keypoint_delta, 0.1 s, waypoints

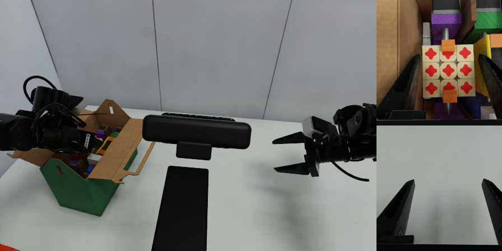R 230 444 434, -85 45 27, 19 -21 96, 73. L -269 459 496, 19 72 66, 97 -2 -26, 64. Camera 593, 0 63 78, 100 0 0

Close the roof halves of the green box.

R474495491504505507495494494 L500504499491505499498503493
